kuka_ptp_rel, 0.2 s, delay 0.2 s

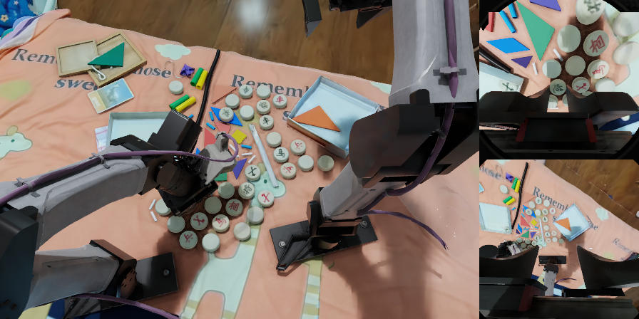R joints -11 86 111 -88 -4 -9, 276 -253 319, 45 -1 -89, -2 -100 1, 87. L joints -43 74 31 -31 11 27, 138 55 22, 6 -32 -95, -95 -32 4, 36. Camera -123 4 716, 43 -11 -90, -24 -97 0

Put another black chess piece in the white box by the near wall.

L: PTP_REL {A1 4.24, A2 -1.12, A3 3.54, A4 -4.91, A5 2.68, A6 6.67}
L: GRIP(0.0)
